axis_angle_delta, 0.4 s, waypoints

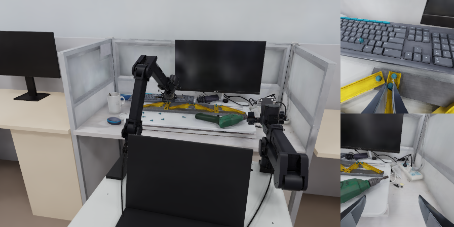R 243 -293 111, 99 2 -11, 3 -99 11, 88. L 507 248 42, 74 23 -63, 30 -95 1, 9. Camera -964 -97 593, 90 20 -39, 22 -98 1

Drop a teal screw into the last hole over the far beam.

right position: 0.0 0.0 0.0
left position: -0.1 -0.2 -0.7; rotation: -0.29 0.86 -0.41 0.6; gripper: 0.0
